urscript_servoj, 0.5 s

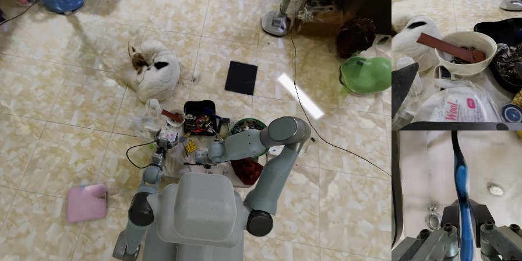R joints -123 -77 70 127 97 -30 3, 250 -12 63, -3 17 -99, 100 7 -2, 12. L joints 101 -73 -33 -127 -12 13 0, 423 214 108, 95 -14 -28, -15 -99 -2, 101. Camera 35 29 1311, 32 2 -95, 9 -100 1
servoj([-2.1502, -1.3371, 1.2143, 2.2088, 1.6917, -0.5289, 0.0503]) # right
rq_move(226) # right
servoj([1.7627, -1.2823, -0.5706, -2.2209, -0.2174, 0.2332, 0.0076]) # left
rq_move(0) # left

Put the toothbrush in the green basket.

servoj([-2.1016, -1.3253, 1.2116, 2.2265, 1.6975, -0.5225, 0.0340]) # right
rq_move(255) # right
